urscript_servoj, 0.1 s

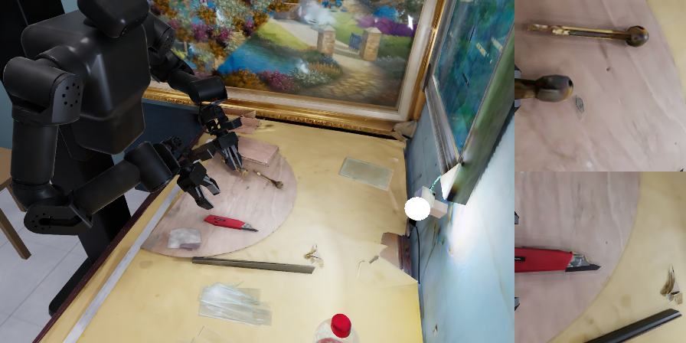R joints 7 -23 33 -135 -72 54 -78, 305 -65 110, 59 4 -80, 6 -100 0, 58. L joints 27 41 -7 -139 33 59 5, 291 188 50, 51 -31 -80, -52 -85 0, 17. Camera 638 -755 834, -21 75 -63, 96 28 1
servoj([0.1188, -0.3931, 0.5677, -2.3591, -1.2540, 0.9374, -1.3661]) # right
rq_move(117) # right
servoj([0.4736, 0.7195, -0.1164, -2.4232, 0.5727, 1.0373, 0.0791]) # left
rq_move(215) # left

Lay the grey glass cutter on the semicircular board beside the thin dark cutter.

rq_move(116) # right
servoj([0.4693, 0.7180, -0.1350, -2.4081, 0.5600, 1.0211, 0.0793]) # left
rq_move(255) # left
